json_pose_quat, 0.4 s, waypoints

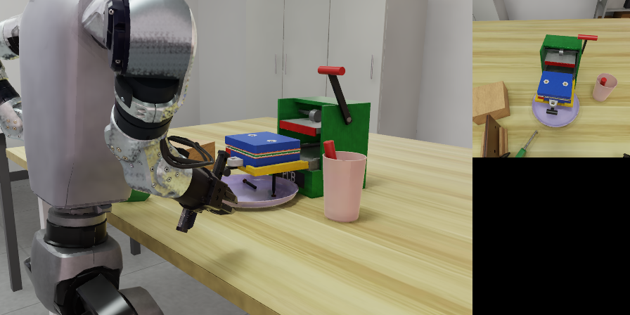R 126 -175 74, 83 23 -50, -48 -14 -87, 8. L 120 144 61, 78 -44 -45, 51 86 3, 34. Camera -265 -676 291, 61 76 -22, 78 -62 0
{"right": {"position": [0.126, -0.175, 0.074], "rotation": [0.396, -0.691, 0.523, -0.304], "gripper": 0.008}, "left": {"position": [0.120, 0.144, 0.061], "rotation": [0.511, 0.232, 0.818, -0.126], "gripper": 0.034}}

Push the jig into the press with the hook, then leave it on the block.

{"right": {"position": [0.125, -0.175, 0.074]}, "left": {"position": [0.117, 0.145, 0.043], "rotation": [0.495, 0.225, 0.828, -0.134], "gripper": 0.035}}
